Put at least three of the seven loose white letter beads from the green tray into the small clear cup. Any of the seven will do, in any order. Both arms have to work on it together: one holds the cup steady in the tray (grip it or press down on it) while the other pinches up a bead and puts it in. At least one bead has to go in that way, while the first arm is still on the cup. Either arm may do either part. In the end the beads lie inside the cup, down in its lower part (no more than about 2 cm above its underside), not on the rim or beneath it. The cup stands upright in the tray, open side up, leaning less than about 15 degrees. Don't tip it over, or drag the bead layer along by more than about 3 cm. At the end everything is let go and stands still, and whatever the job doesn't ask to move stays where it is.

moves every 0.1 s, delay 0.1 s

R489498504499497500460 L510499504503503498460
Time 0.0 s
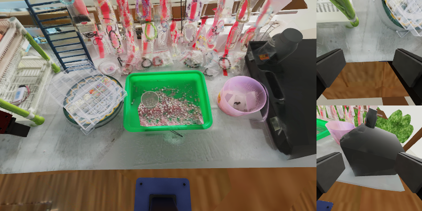C565 R612585246501537593596473510078e611554112 L398587270500600501600500500078e395564224

R478496508499495500460 L520499507505507497460
R461492514498491500472 L534499511508512495471
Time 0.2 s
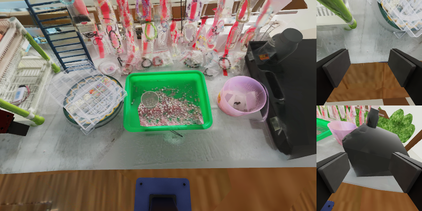C565 R609585248499538592596473512053e614555113 L401586272502600504600498497053e395565224

R450490519497489500491e548523541 L544498515511515493490
R443488523497487499495e548530560 L551499517513516492495
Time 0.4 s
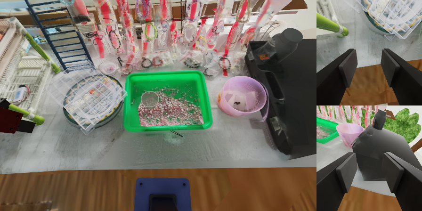C565 R600584251493541591595475519038e620559119 L409586275507599511599494487037e398566223

R441488524497487499500 L553500519513518491500
R440490528495490500500 L552501520513519491500
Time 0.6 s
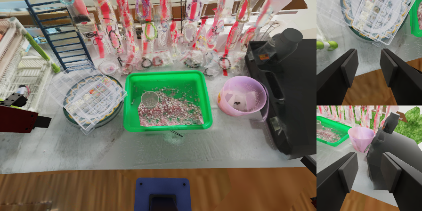C565 R588583255485544588593475528035e628566132 L420585279516597519596490474035e400567222

R441494531492493500500e485535591 L551502521513518491500e514507491
R442496535489497501500e471527598 L549504521513518492500e513507491
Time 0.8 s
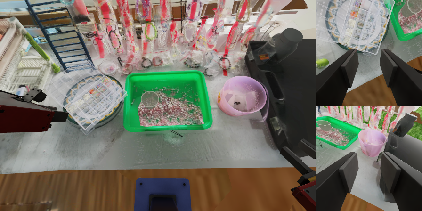C565 R576583261480550584591477535035e626573149 L431585283526593526590487459035e402568221

R446499538488499500500 L549505522513518491500
R446503540485503501500 L547507524513518491500
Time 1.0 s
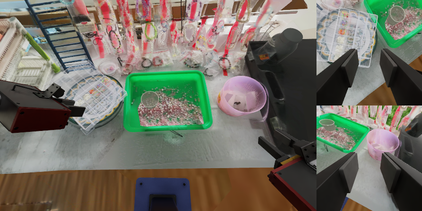C565 R563584270479561577590482539035e616579173 L445586289539586533580486442035e405570219

R449508540482506501500 L545508525513517492500
R449510541480508501500e447474580 L543508525513517492500
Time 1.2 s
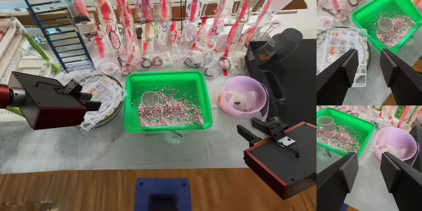C565 R553588278482571568592488537035e604577190 L455587295549580535571487430035e405570218

R452513542479509500500e451463576 L543509525513518491500
R457513543481508498500 L543510527513518492500
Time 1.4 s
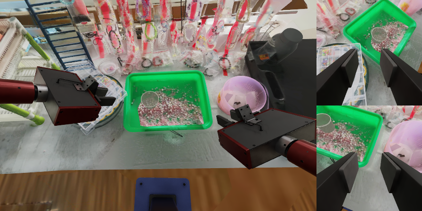C565 R543592287487582556595494532035e593570204 L465589300560572536559491420035e405570219

R457517538481508499500 L542510527513517492500
R465523531487506500500 L537515524510512494500
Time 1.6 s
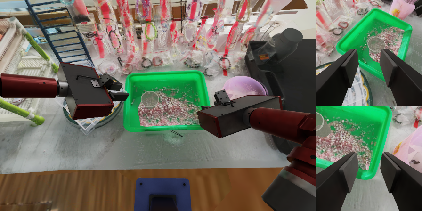C565 R537596293489588547596497528035e586564213 L472591304567566534550495414035e406568221

R473528525493503500500 L532520521506508496500
R483526515497501499500 L524518514502505498500
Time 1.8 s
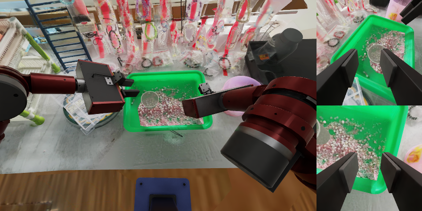C565 R530602300490591540597500525035e579555219 L480594309572561533543499410035e407566223

R490519509 L515514510
R495511504 L508507505
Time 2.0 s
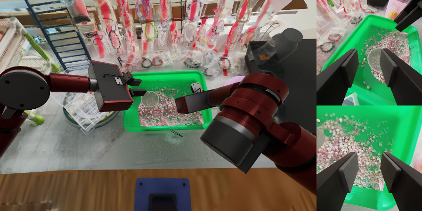C565 R527607303491592539597499524035e575552221 L484598312573560532540499409035e409564226

R499503501 L502502501
hold
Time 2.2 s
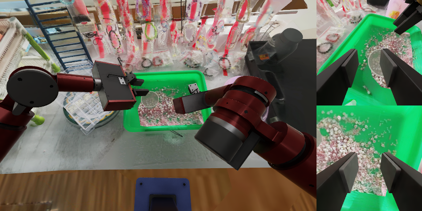C565 R526609303491592539597499524035e574551221 L486599312573560532540499408035e411563227

hold
R500508499500500501484 L506508503501500500485
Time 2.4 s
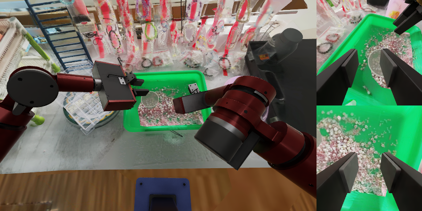C565 R526609303491592539597499524035e574551221 L486599312573560532540499408035e411563227

R500515498500500501484 L513515506501500500485
R501517497500500500494 L511518503499500500494
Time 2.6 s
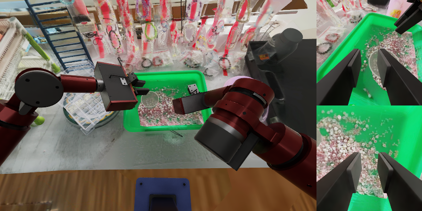C565 R526612303490592539597500524021e574552220 L488603314573560532540500409022e412562227

R501515498 L505518501
R501511499 L502512501500500500487
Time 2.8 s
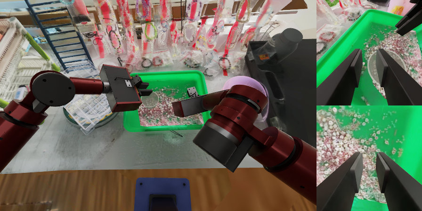C565 R526614303490592539597500525020e574552220 L489605314573560532540499409022e413562228

R501507499 L501505500500500500487
R500504499 L500501500500500500487
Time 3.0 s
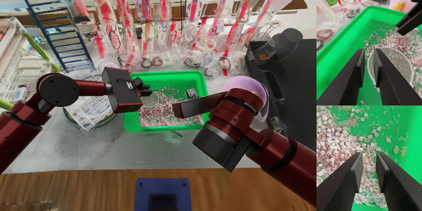C565 R526616303490592539597500524020e574553219 L490607314573560532540499409011e414561228

R500502500 L500500500500500500490
R500501500500501500486e503496505
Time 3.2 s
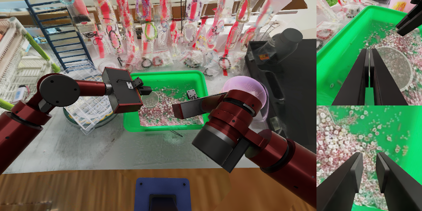C565 R526617303490592539597500524020e574553219 L490608314573560532540499409001e414561228

R500500500500500500486e504497505
R502500502
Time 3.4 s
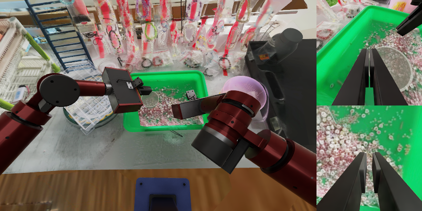C565 R526617302490592539597500524007e575552220 L490608314573560532540499409001e414561228

hold
hold
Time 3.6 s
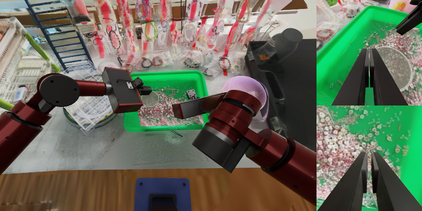C565 R526617303490592539597500524006e575552220 L490608314573560532540499409001e414561228

hold
R500500500500500500506
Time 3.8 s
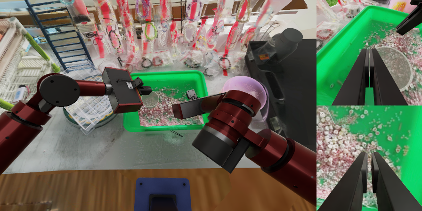C565 R526617303490592539597500524006e575552220 L490608314573560532540499409001e414561228

hold
hold
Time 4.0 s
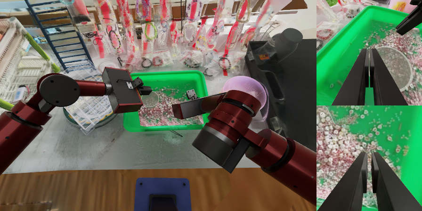C565 R526617303490592539597500524006e575552220 L490608314573560532540499409001e414561228

R496490500503498501500
R492480500506496502500
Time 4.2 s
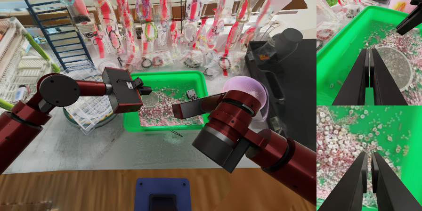C565 R525616303490591540597500525006e576553220 L490608314573560532540499409001e414561228

R486477500508493503500
R480474501510492504500
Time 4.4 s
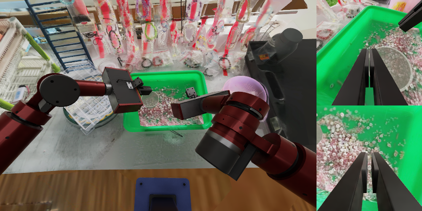C565 R523611303487589544596500529006e577555219 L490608314573560532540499409001e414561228

R464479501515489506500
R450484501518487509500
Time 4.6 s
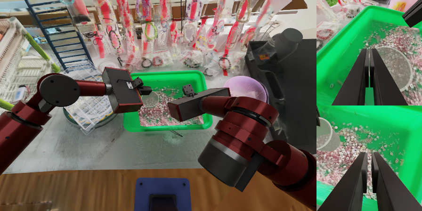C565 R517605304480583552594500535006e578556218 L490608314573560532540499409001e414561228

R444490498518486510500
R441493499519486510500
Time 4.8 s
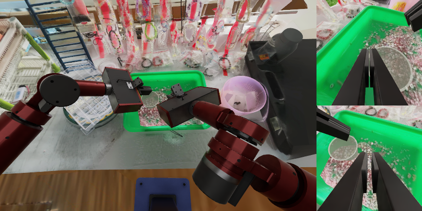C565 R505601305469573560589501545006e578558215 L490607314573560532540499409001e414561228

R457508502512491506500
R474521505506495502500
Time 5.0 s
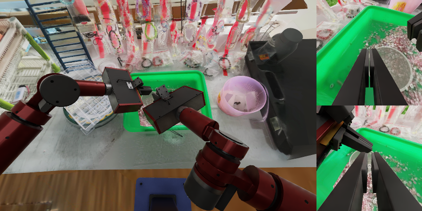C565 R494600306458563566585501553006e575559213 L490607314573560532540499409001e414561228

R487518505503498501500
R496515502
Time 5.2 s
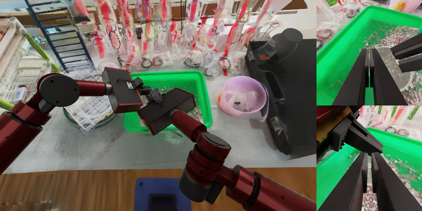C565 R489605307456560567583500555006e572557212 L490607314573560532540499409001e414561228

R499508501500500499514e499495504
R499502500500500499506e502497506
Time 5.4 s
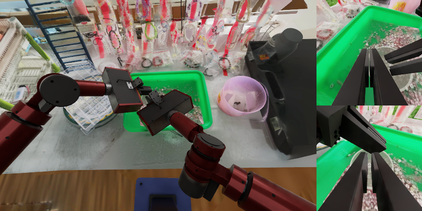C565 R489607307456560567583500555010e570556212 L490607314573560532540499409001e414561228

hold
hold
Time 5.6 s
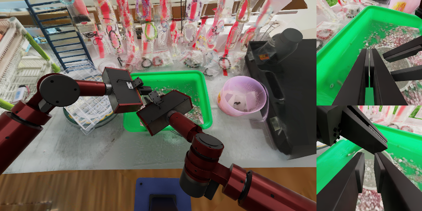C565 R489607307456560567583499555013e570555213 L490607314573560532540499409001e414561228

hold
hold
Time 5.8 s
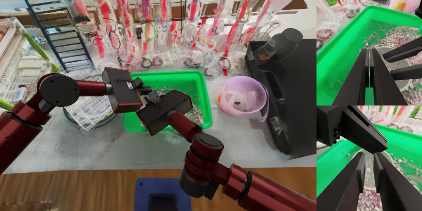C565 R489607307456560567583499555012e571556213 L490607314573560532540499409001e414561228

R506487495498501500500
R512474490497501499500
R526487490489506495506
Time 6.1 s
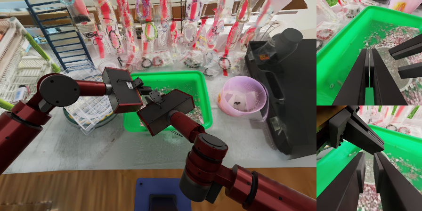C565 R491602305457562566584500555012e574557214 L490607314573560532540499409001e414561228

R538504491480512491506
R538507492479513491500
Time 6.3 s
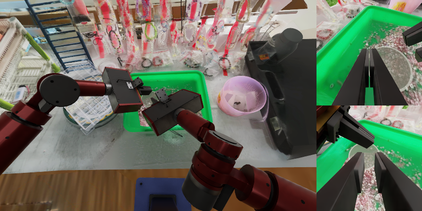C565 R498603303465571561587501549017e576557216 L490607314573560532540499409001e414561228

R537507493479512491500
R539509493479512490500
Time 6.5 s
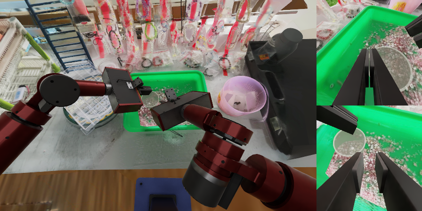C565 R507606301476583551592502539018e575553218 L490607314573560532540499409001e414561228

R539509493479513490500
R531513495486509494500
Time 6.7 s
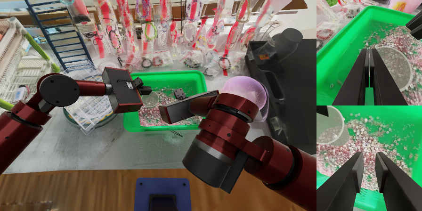C565 R516609299487592538595501530018e573549222 L490607314573560532540499409001e414561228

R524515497494504497500
R515512497497502498500
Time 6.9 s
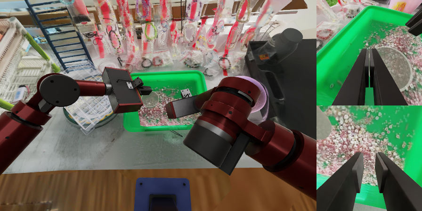C565 R521611298492595531597500525018e572546223 L490607314573560532540499409001e414561228

R504504499
hold
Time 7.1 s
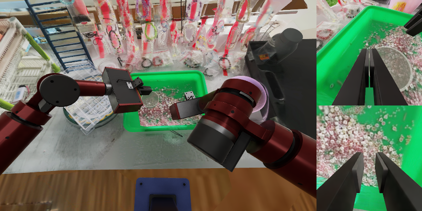C565 R524614297493595529597500524018e573547223 L490607314573560532540499409001e414561228

hold
hold
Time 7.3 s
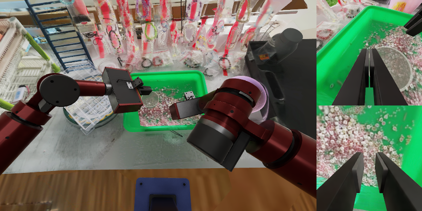C565 R524614297493595529597499524018e573547223 L490607314573560532540499409001e414561228

R500505500
R500510500
R500509499
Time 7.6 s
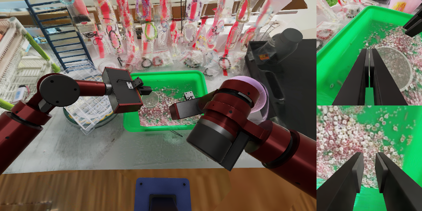C565 R524615297493595529597500524018e573547223 L490607314573560532540499409001e414561228

R500507499
R500504499
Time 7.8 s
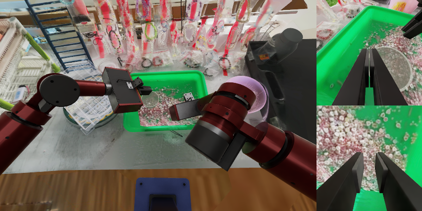C565 R524617297493595529597500524018e572547223 L490607314573560532540499409001e414561228

hold
R500501500500500500488
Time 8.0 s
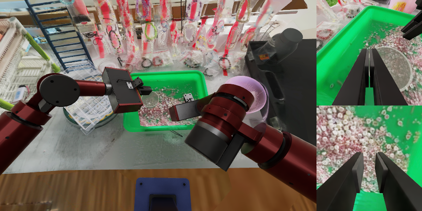C565 R524617297493595529597500524018e572547223 L490607314573560532540499409001e414561228

R500501500500500500488
hold
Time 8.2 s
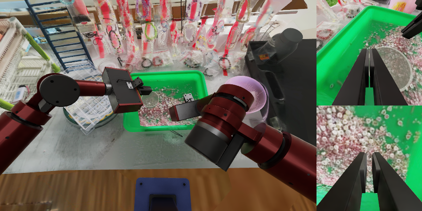C565 R524617297493595529597499524007e572547223 L490607314573560532540499409001e414561228

Re503498503
Re503498503
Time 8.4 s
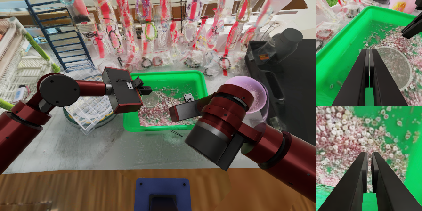C565 R524617297493595529597500524005e572547223 L490607314573560532540499409001e414561228

R502500501
R501500501500500500506
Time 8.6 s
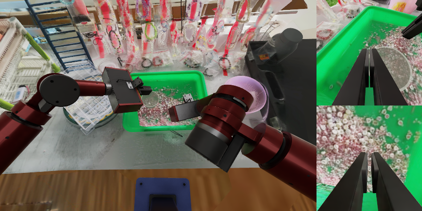C565 R524617297493595529597500524005e573547223 L490607314573560532540499409001e414561228

hold
hold
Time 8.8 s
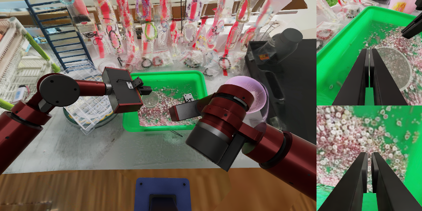C565 R524617297493595529597500524005e573547223 L490607314573560532540499409001e414561228

hold
R496488501504500501500
R491477502509500502500
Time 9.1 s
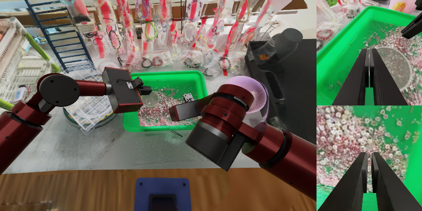C565 R523615298493595532597499524005e574548223 L490607314573560532540499409001e414561228

R480472505513497504500
R470469507516494505500
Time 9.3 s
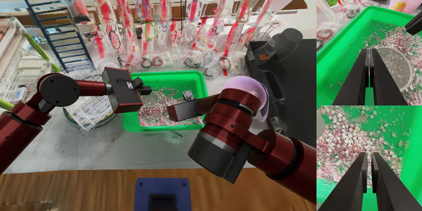C565 R519609299490591541597500525005e576550222 L490607314573560532540499409001e414561228

R457478509515490506500
R448489510514487506500
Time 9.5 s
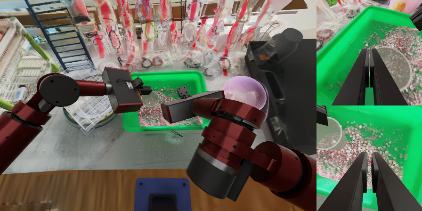C565 R513604301485586549595500530005e575551221 L490607314573560532540499409001e414561228

R451494510513487505500
R456497509513488505500
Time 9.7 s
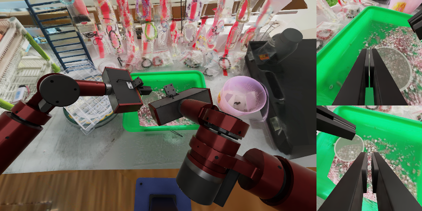C565 R502602304476580556592501539005e572550220 L490607314573560532540499409001e414561228

R472507508515488507500
R487518507516489509500
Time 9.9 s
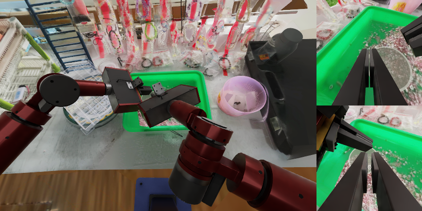C565 R491601307464569563587500550005e571551218 L490607314573560532540499409001e414561228

R499522504510493506500
R502518500504496502500
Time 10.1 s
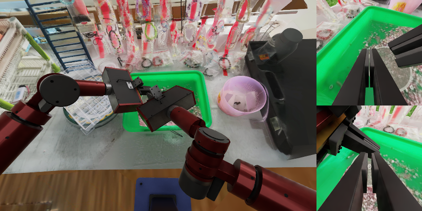C565 R491605308457561567584500555005e574555216 L490607314573560532540499409001e414561228

R500509500501499501514
R501504500500500500506
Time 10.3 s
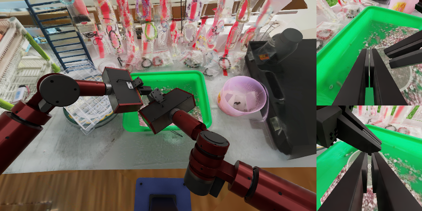C565 R491607308456560567583500555010e574556215 L490607314573560532540499409001e414561228

Re503498504
hold
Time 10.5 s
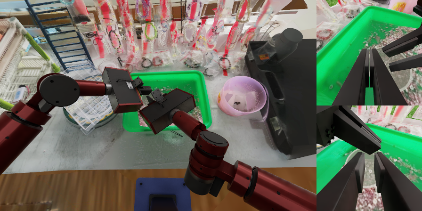C565 R491607308456560567583500555013e574556215 L490607314573560532540499409001e414561228

hold
hold
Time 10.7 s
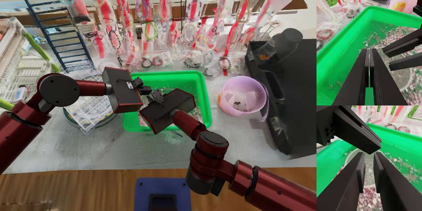C565 R491607308456560567583499555012e575556216 L490607314573560532540499409001e414561228

hold
hold
